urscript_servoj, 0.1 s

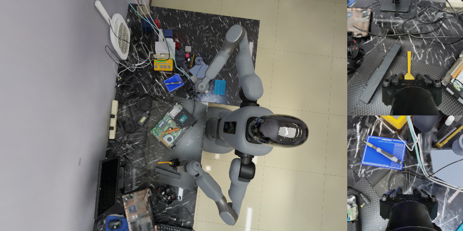R joints 27 21 -98 128 153 22 66, 316 -314 34, 17 -17 -97, -72 -69 0, 25. L joints 84 -26 -17 -126 -99 24 -61, 408 337 38, 56 14 -82, 23 -97 0, 27. Camera 415 42 1419, 1 -7 -100, -99 -14 0
servoj([0.4668, 0.3592, -1.7151, 2.2340, 2.6628, 0.3800, 1.1458]) # right
rq_move(192) # right
servoj([1.4695, -0.4461, -0.2904, -2.1965, -1.7198, 0.4117, -1.0717]) # left
rq_move(187) # left

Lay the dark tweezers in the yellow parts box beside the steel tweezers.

servoj([0.4397, 0.3637, -1.7138, 2.2092, 2.6551, 0.3789, 1.1218]) # right
rq_move(191) # right
servoj([1.4308, -0.4699, -0.2573, -2.1554, -1.6964, 0.4327, -1.0528]) # left
